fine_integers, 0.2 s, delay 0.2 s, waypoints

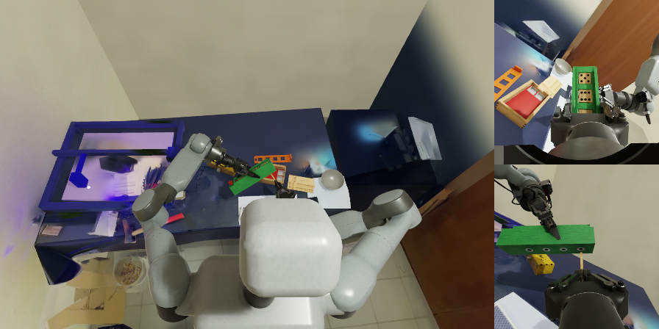R 507 -102 176, 92 35 -17, 39 -85 36, 4. L 524 -18 207, -25 -87 -42, -77 -9 63, 54. Camera -87 24 1347, 50 0 -86, -1 -100 -1
50666,-10185,17609,22364,8650,20217,412,52415,-1782,20676,17353,-10335,3349,5419

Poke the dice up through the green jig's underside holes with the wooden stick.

50854,-10339,17792,22437,8615,20131,0,52411,-1868,20889,17363,-10376,3395,1334
